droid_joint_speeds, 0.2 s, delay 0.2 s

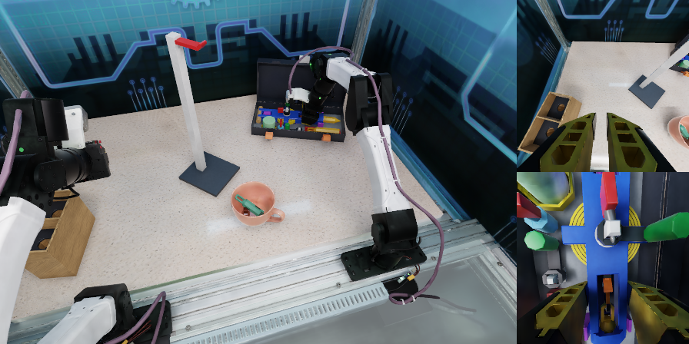R joints -4 150 136 -62 -14 -72, 559 -315 28, 25 22 -94, 92 -37 16, 48. L joints -8 46 59 -52 -6 -6, 248 285 277, 77 1 -64, 0 -100 0, 14. Camera -225 73 694, 64 -17 -75, -26 -96 0

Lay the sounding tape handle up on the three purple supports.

[0.00, 0.00, 0.00, 0.00, 0.00, 0.00, 0.96, 0.00, 0.00, 0.00, 0.00, 0.00, 0.00, 0.85]
